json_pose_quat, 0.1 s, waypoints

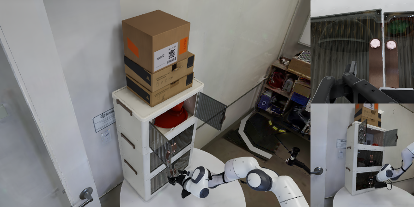R 824 -54 150, 86 -19 -48, 21 98 0, 86. Camera 205 764 1664, 54 -55 -64, -71 -70 0
{"arm": {"position": [0.824, -0.054, 0.150], "rotation": [0.509, 0.092, 0.854, -0.056], "gripper": 0.086}}

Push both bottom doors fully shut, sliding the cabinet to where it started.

{"arm": {"position": [0.825, -0.053, 0.148], "rotation": [0.509, 0.095, 0.853, -0.055], "gripper": 0.045}}
